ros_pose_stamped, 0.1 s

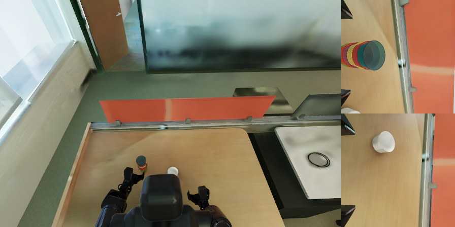R 258 -224 172, 81 13 -58, 15 -99 -1, 107. L 400 191 209, 86 -25 -45, -28 -96 0, 107. Camera -94 -27 1415, 64 -3 -77, -4 -100 1
right_pose: {position: {x: 0.2575, y: -0.2237, z: 0.1717}, orientation: {x: -0.885, y: -0.066, z: -0.459, w: 0.042}}
right_gripper: {position: 0.1074}
left_pose: {position: {x: 0.3997, y: 0.1911, z: 0.2087}, orientation: {x: 0.843, y: -0.119, z: 0.520, w: 0.075}}
left_gripper: {position: 0.1074}

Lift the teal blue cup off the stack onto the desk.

left_pose: {position: {x: 0.4095, y: 0.1881, z: 0.2121}, orientation: {x: 0.839, y: -0.121, z: 0.525, w: 0.076}}
